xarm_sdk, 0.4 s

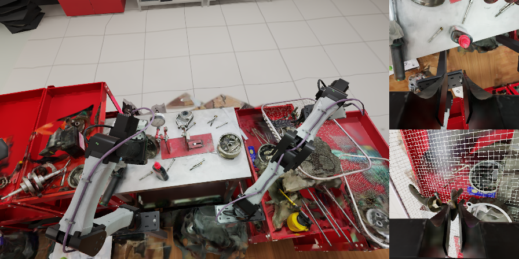R 344 -564 183, 25 -23 -94, -96 5 -27, 11. L 186 145 254, 36 -17 -92, -23 -97 9, 23. Camera -130 -44 974, 51 -2 -86, -9 -100 -3
right.set_servo_cartesian([344.0, -563.7, 182.7, -164.1, -12.3, -96.4])
right.set_gripper_position(107)
left.set_servo_cartesian([185.9, 144.9, 254.1, 174.6, -22.6, -11.4])
left.set_gripper_position(222)

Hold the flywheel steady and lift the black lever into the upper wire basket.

right.set_servo_cartesian([353.6, -589.8, 164.7, -162.2, -16.5, -101.2])
right.set_gripper_position(0)
left.set_servo_cartesian([171.8, 152.3, 258.0, 174.5, -22.4, -11.5])
left.set_gripper_position(226)
